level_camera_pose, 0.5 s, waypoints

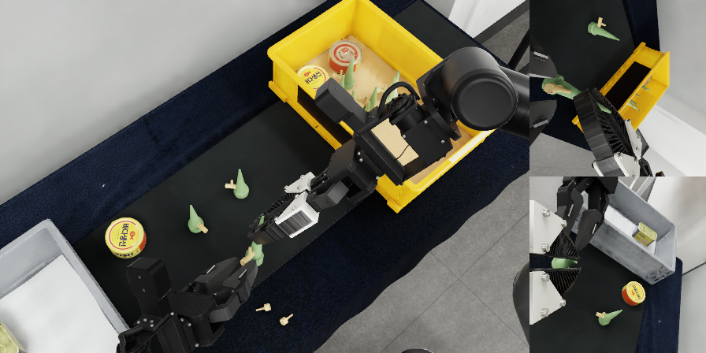R -10 906 360, -71 67 -22, 20 48 85, 13. L -38 920 308, 50 45 74, 84 -48 -27, 26. Camera 1117, 0 89 45, 100 0 0
R497727340429567478520548585013 L491730327550545574584452473026

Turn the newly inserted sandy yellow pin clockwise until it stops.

R498727340429567479520548585000 L491731328550545574584452472005
